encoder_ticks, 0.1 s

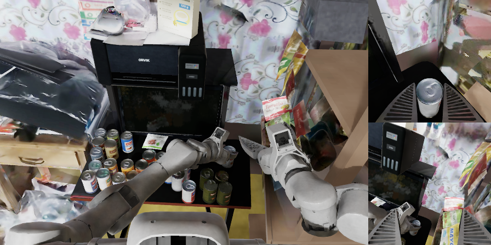R joints -132 -68 81 -168 112 -40 -55, 434 -237 436, 93 5 -36, 16 -94 29, 119. L joints 30 -4 47 -62 -29 42 5, 682 -211 84, 60 -50 -63, -63 -77 1, 54. Camera -180 -1 1040, 73 -1 -68, 0 -100 2
541,1278,2967,136,3320,1594,1417,119,2385,2000,2588,1345,1713,2527,2105,54

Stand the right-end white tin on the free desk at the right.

541,1278,2967,136,3320,1594,1417,119,2364,1978,2595,1395,1719,2500,2091,48
